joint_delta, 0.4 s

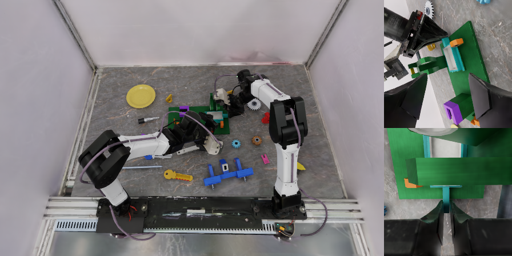R joints 13 127 98 -53 -34 -76, 419 -135 34, -2 57 -82, 100 3 -1, 10. L joints -48 97 50 13 8 79, 321 -36 109, 45 -71 -54, -52 28 -81, 70. Camera -160 0 962, 48 4 -88, 2 -100 -3

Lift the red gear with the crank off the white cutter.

R499498497504500505515 L500500500500500500499
